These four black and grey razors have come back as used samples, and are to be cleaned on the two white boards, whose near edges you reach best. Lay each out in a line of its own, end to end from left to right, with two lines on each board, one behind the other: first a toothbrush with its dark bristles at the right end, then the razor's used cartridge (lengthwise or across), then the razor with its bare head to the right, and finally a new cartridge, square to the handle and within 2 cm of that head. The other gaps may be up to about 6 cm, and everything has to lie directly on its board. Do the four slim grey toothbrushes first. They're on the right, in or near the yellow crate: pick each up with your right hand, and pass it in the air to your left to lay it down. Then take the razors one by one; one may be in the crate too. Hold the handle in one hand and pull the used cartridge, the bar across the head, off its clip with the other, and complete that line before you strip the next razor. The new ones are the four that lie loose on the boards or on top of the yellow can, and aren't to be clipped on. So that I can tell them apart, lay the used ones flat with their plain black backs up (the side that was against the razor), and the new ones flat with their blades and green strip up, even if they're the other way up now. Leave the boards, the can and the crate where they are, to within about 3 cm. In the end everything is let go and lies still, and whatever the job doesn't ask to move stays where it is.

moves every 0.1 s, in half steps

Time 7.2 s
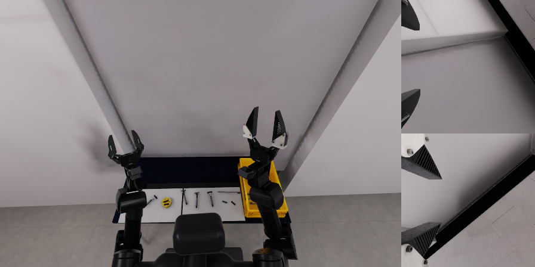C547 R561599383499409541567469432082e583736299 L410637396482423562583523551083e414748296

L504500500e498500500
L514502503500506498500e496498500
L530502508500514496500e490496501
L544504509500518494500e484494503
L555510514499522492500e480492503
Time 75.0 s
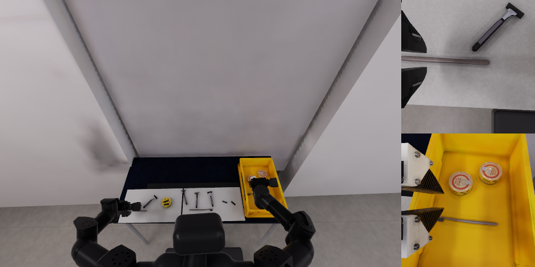C547 R593818415513591540507539408027e601717306 L365834379500596527502527404022e377712301

R548612469490518503500e459534511
R536590468492514503500e465528508
R518560475494510502500e476518504
R505528486e488508503
R494508496
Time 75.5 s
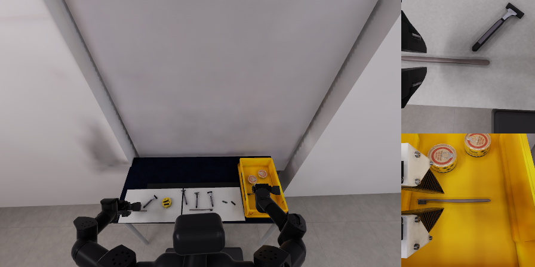C547 R600833410515593534498535406027e595722308 L365834379500596527502527404022e377712301

hold
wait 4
R499520508500498500491
R503540516500498500491
R503544516498500500492
R499538516
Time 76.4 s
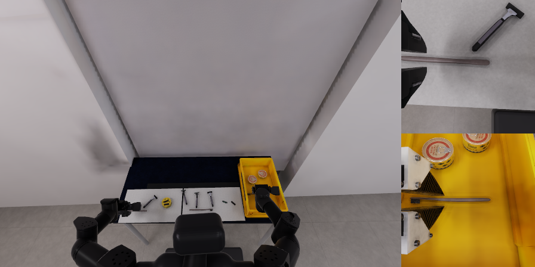C547 R601840411515593533498534406020e589723311 L365834379500596527502527404022e377712301

R495528516
R497522512
R496512508500500502482
R496504500500500502482
R496504496500498500488
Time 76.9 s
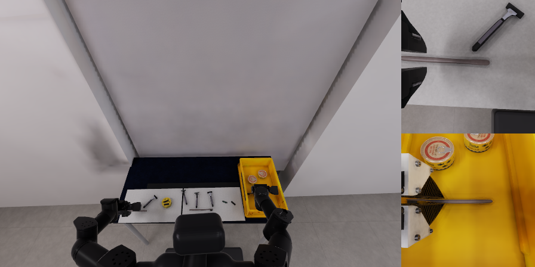C547 R600844415514593534498535406008e582723316 L365834379500596527502527404022e377712301

R500504494500500500493
R506504494500500500493
R506504494498500500493
R504482494
R502462496
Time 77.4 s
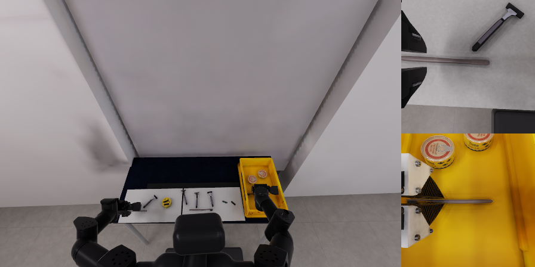C547 R600842413514593533498533406008e585722315 L365834379500596527502527404022e377712301

R502430504
R508406504
R510396505
R510394505
R510394507
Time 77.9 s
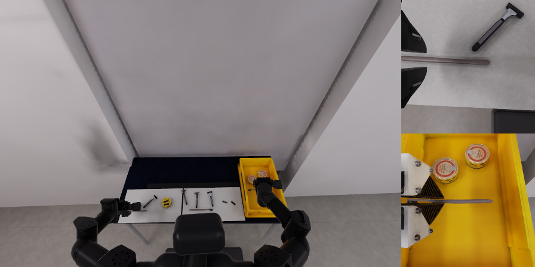C547 R600820412514594532498533405008e599716308 L365834379500596527502527404022e377712301

R507392508
R507430512
R507470510
R504494502
R500496502
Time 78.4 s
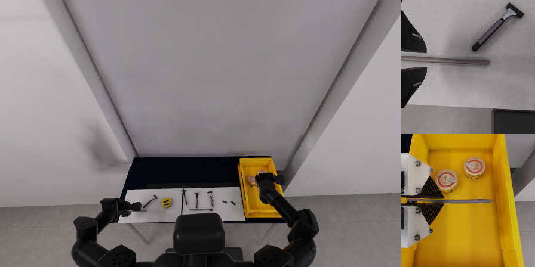C547 R601809414514593533498534406008e603712307 L365834379500596527502527404022e377712301

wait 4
R496498508502496498493e500500500
R482494527508488497493e498500502
R459488549516474495493e496500504
R432480568522462493493e494500508
R401476576524452496493e491500511
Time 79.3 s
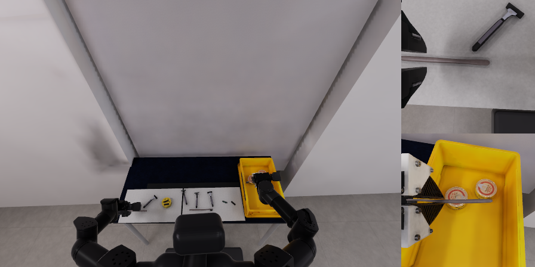C547 R591806425509587548520545413008e603712307 L365834379500596527502527404022e377712301

R369472576528442496493e489498515
R342470562530436498493e487498515
R315476534528430502493e487498517
R298480501524426506493e487496517
R292486463517424509493e487496519
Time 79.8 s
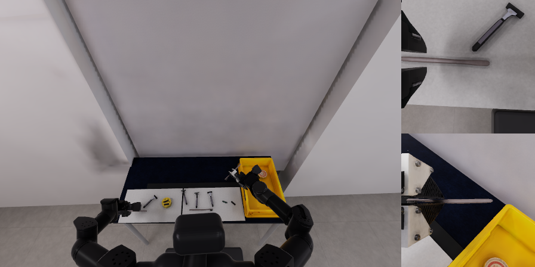C547 R546800433471573562562564454008e600711311 L365834379500596527502527404022e377712301

R296490425513424513493e485496517
R314498392507426514493e487496517
R340506364501430514494e487496517
R371506352495436514494e487494515
R403504350491444513494e489494515
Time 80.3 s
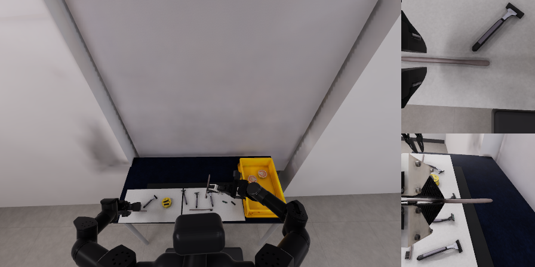C547 R504801399430564531567574499008e598711314 L365834379500596527502527404022e377712301

R431502363489454511494e489494513
R455502383487464509494e491496511
R472498412490474507494e491498509
R487498451494484504494e494498506
R495498484498494502494e496500504
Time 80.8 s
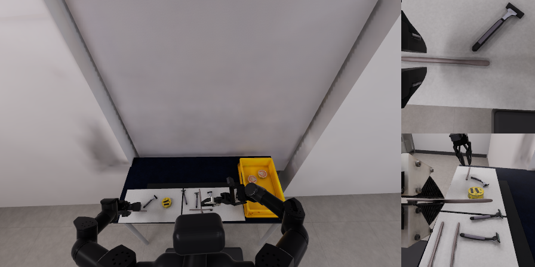C547 R495801376421561507561578509008e596710316 L365834379500596527502527404022e377712301

R496498500
hold
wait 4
L541496525504512498500e505500510
L647480579515540489500e522500535
L794450629527578478500e546496569
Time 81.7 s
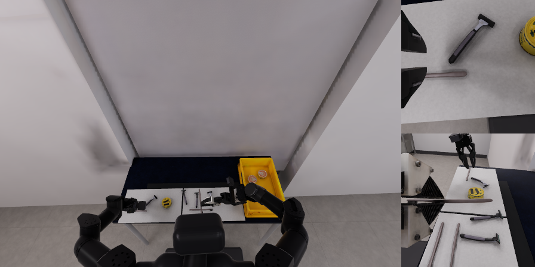C547 R495801376421561507561579509008e596710316 L385831389510594533483535408022e380712306

L717458588519556483500e533496550
L754432564521568483500e542484561
L838394541533604484500e565466584
L781410526521578481500e554474566
L726414474517574489500e552464557
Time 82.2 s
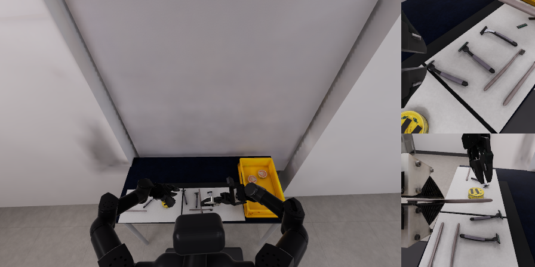C547 R495801376421561507561579509008e596710316 L455812402548582531437557447022e394707323

L723412430522592495500e560448562
L682424443513564491500e549462545
L598456444508546501500e534468530
L559478448508540504500e529472522
L554476465502524498500e521484515
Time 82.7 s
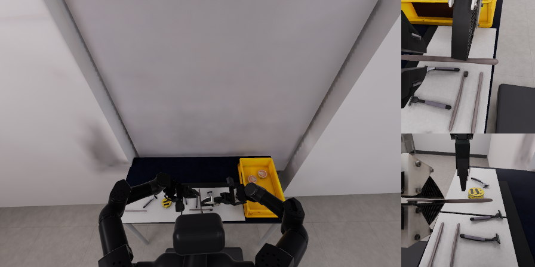C547 R495801376421561507561579509008e596710316 L490797388561578511422562491022e404698333

L504498492
L496502500
hold
hold
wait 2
L506510500500502500515
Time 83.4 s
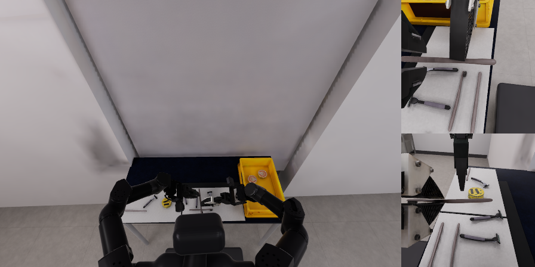C547 R495801376421561507561579509008e596710316 L490797387561579510422562492022e404698333

L514518501502502500515
L518518499502502500511
L512514501500502500505
L506508502
L506510502
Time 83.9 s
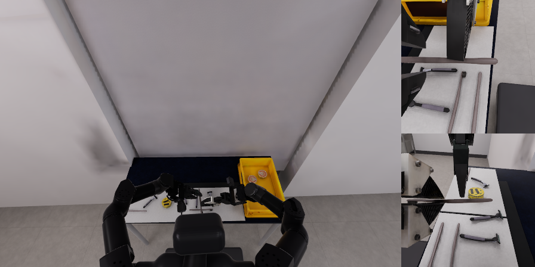C547 R495801376421561507561579509008e596710316 L493801388561579510422562493036e408700334

L508512501
L510512499
L508512499
L506508500
L504504500500500500463
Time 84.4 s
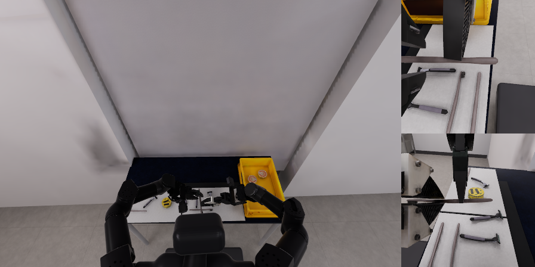C547 R495801376421561507561579509008e596710316 L494803388561579510421562493032e410701334

L502500500500500500463
L502500500500500500473
L502500500500500500492
L502500500500500500492
L502500500500500500492
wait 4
R500500500500500500522
R500500500500500500522
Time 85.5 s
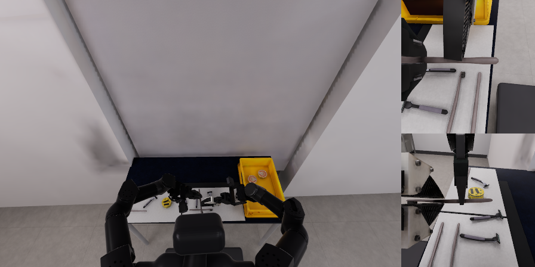C547 R495801376421561507561579509009e596710316 L495803388561579510421561493009e410701335

R500500500500500500518
R500500500500500500509
hold
hold
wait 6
L475512516498488502492e488508493
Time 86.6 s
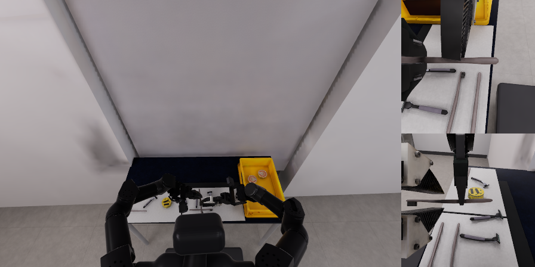C547 R495801376421561507561579509028e596710316 L494803388561579510421561492009e409702333

L402542554492458505492e465528476
L292586581481420515492e437548452
L173628563468390526492e416558429
L280586522479432517492e449536451
L241588470473426520492e448532443
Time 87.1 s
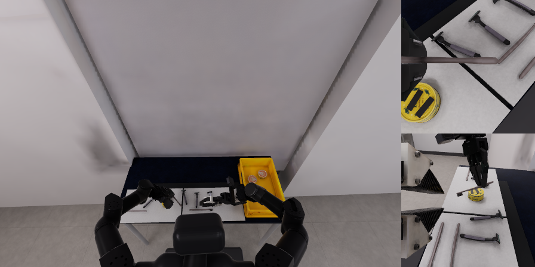C547 R495801376421561507561579509028e596710316 L439824400534590527440543433009e395712322

L149596410456394523492e431534419
L211576418468426524492e446522436
L265548387471438518492e459514445
L284530364469430512492e461510443
L312520394479452517492e467502456
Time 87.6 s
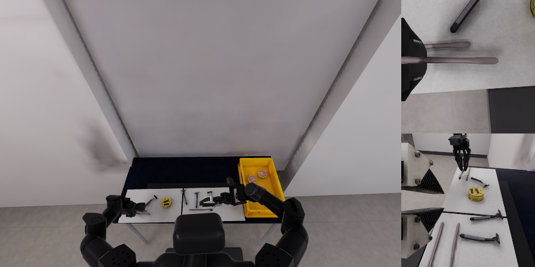C547 R495801376421561507561579509028e596710316 L368839372501599510495510401009e383716307

L417506443490478507492e485502479
L493504484496492498492e498504494
L485502487
hold
hold
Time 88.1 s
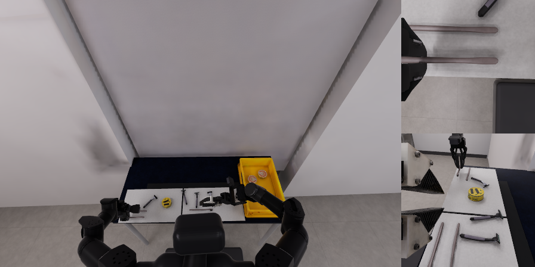C547 R495801376421561507561579509028e596710316 L362840367500600507502507400009e382717304

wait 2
L502510500
L502520500
L502526500
L498526500500500502492
L496514500500500502515
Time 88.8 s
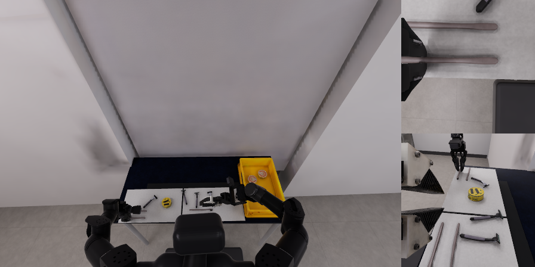C547 R495801376421561507561579509028e596710316 L363844368500600507501507400009e386721307

L498504500500500502515
L496500500500500502512
L500500500500500500505
hold
hold
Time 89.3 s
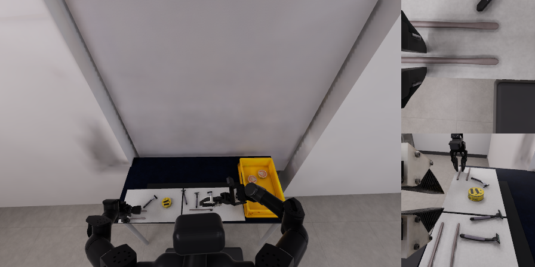C547 R495801376421561507561579509028e596710316 L363845367499600507502507400022e387721307

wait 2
L500460498
L500420494
L504440500
L520484507
L514502503
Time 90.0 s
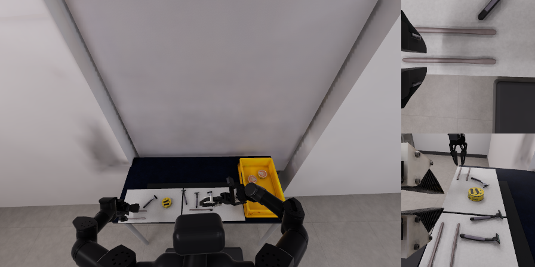C547 R495801376421561507561579509028e595710317 L362835367499600507502507400022e377712301

hold
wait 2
R509526511503500490500e490502507
R538586536508498466500e467508522
R574638569516498439500e440514536
R592642590521500429500e423514541
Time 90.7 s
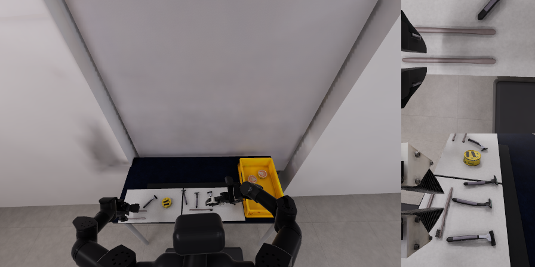C547 R508822386444582513583555514028e589711320 L363835367499600507502507400022e377712301

R585604590520500437500e423510537
R556558564515500457500e442506526
R514518531507500482500e473502512
R499502508
R504500502
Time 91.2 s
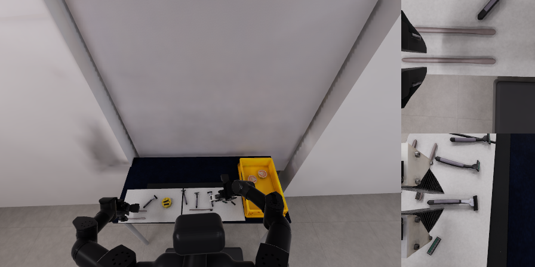C547 R517832396466592520593531518028e579713325 L363835367499600507502507400022e377712301

R506502500
R506502500
R506502500
R504502500
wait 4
R492526507
R483548513
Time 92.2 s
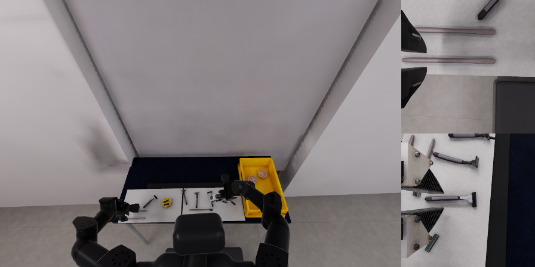C547 R518836398467592521594530517028e576714326 L363835367499600507502507400022e377712301

R476540506
R472532502
R478530507
R486522503
R486508497500500502472
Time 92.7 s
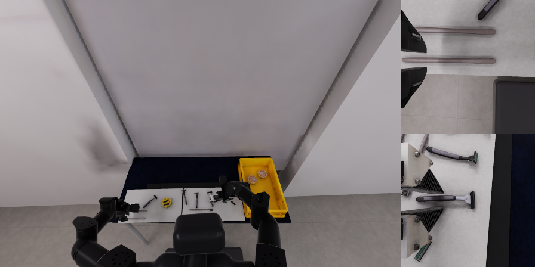C547 R515842400466592520594530517024e565716328 L363835367499600507502507400022e377712301

R492502497500500502472
R496502496500500500480
R498502498500500500488
R498502498500500500488
R498502498500500500488
R500494498
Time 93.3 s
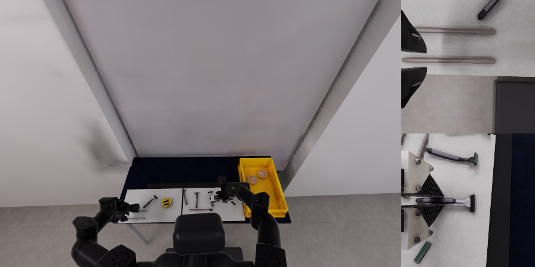C547 R514842399466592521594530518013e566716327 L363835367499600507502507400022e377712301

R500486498
R500466500
R502450504
R501460510
R503482510
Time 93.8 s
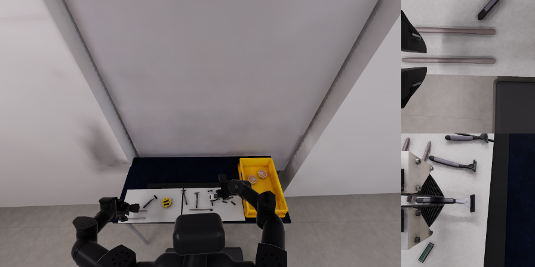C547 R514836399466592520594530518013e572714327 L363835367499600507502507400022e377712301

R502496502
R500496500
R500496502
R500496502
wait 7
R494502506504494498490e494498504
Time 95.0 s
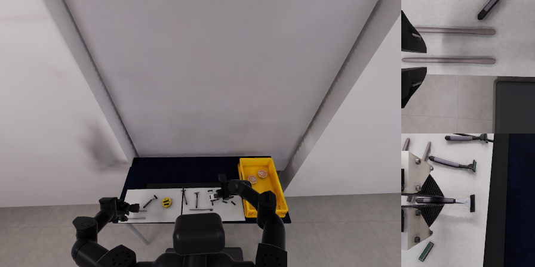C547 R514836399466592521594530518013e572714327 L363835367499600507502507400022e377712301

R477500521517480489490e490496505
R442494534535462482490e483492509
R390480529547446485490e481488513
R353468505551434487490e479484515
R333460473550432495490e479482515
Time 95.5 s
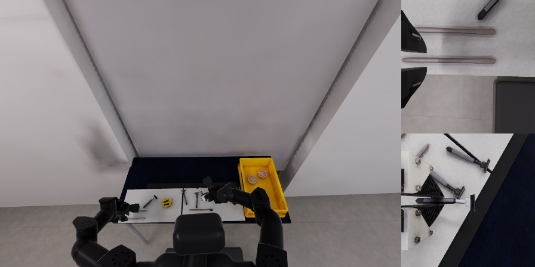C547 R493832405466585540579503561013e569712330 L363835367499600507502507400022e377712301

R330456439542436503490e481482515
R363466419530446504490e485484511
R412476440518466505490e490490507
R464490474506486502490e496494504
R492496496
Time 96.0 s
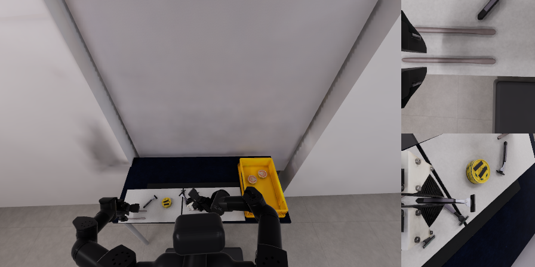C547 R470826393450576542557492582013e566709332 L363835367499600507502507400022e377712302

hold
hold
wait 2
L535498514500508500500e504502506
L625492550500530496500e517508521
L734470595505556490500e535514542
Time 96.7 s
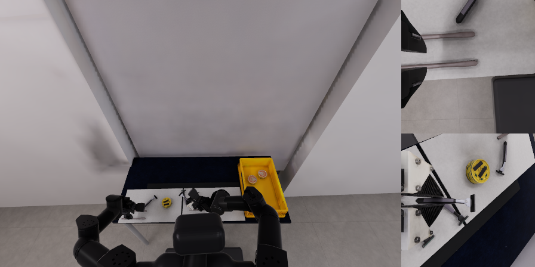C547 R470826393450576542556492582013e566709332 L378834373500600506486506401022e379713304

L801434621515570491500e547516553
L687448578512540493500e528508532
L674430567516536495500e530506530
L676410569522542503500e532506532
L686412562522536493500e534506530
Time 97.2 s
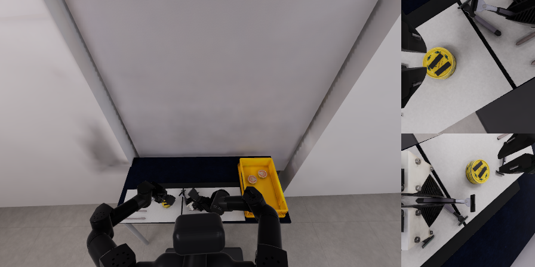C547 R470826393450576542556492582013e566709332 L428818392507598517448518416022e388715313

L573458525510512497500e511502511
L504494504
hold
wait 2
L535506512506508500500e517512509
L606510533516522499500e553532525
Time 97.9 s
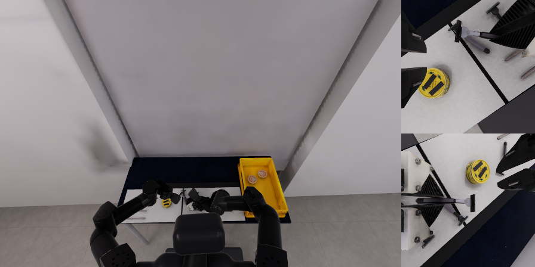C547 R470826393450576542556492582013e566709332 L442813398509596525441525424022e392717316

L632510530516524497500e562536526
L573506511506512496500e535520512
L508504503
L492500503
hold
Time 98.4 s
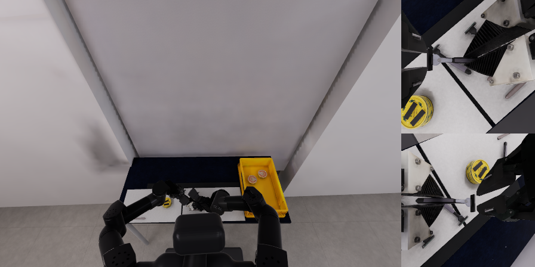C547 R470826393450576542556492582013e566709332 L456814401513595528435530430022e399721319

hold
L500508502502500500537
L502516504504500500537
L504522502504500502528
L504522502502500502512
